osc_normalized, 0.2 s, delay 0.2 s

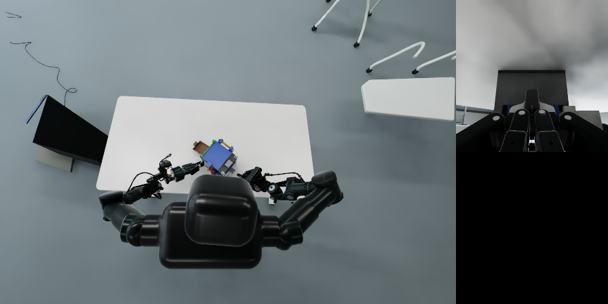R 278 -113 68, 42 57 -71, -80 60 0, 3. L 334 97 78, 49 -82 -30, -39 -52 76, 31. Camera 10 -45 1283, 31 0 -95, 2 -100 1

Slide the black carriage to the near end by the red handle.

[0.000, 0.000, 0.000, 0.000, 0.000, 0.000, 0.93, 0.000, 0.000, 0.000, 0.000, 0.000, 0.000, 0.74]
